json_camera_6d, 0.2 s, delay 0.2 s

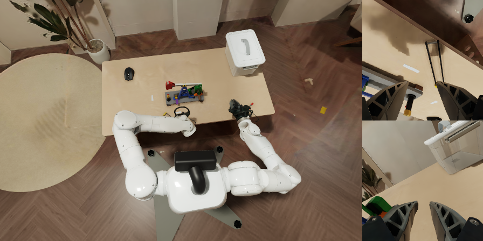R 334 -131 1287, -26 -81 53, 86 6 51, 26. L -27 -22 1288, -21 -19 96, -77 63 -5, 42. Camera 1280, 0 -33 -94
{"right": {"position": [0.334, -0.131, 1.287], "rotation": [0.443, -0.584, -0.681, 0.859, 0.059, 0.509], "gripper": 0.026}, "left": {"position": [-0.027, -0.022, 1.288], "rotation": [0.598, 0.753, 0.275, -0.774, 0.632, -0.045], "gripper": 0.042}}

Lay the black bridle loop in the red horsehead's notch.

{"right": {"position": [0.334, -0.131, 1.287], "rotation": [0.443, -0.583, -0.681, 0.859, 0.058, 0.509], "gripper": 0.026}, "left": {"position": [-0.019, -0.005, 1.296], "rotation": [0.645, 0.700, 0.308, -0.682, 0.708, -0.181], "gripper": 0.043}}
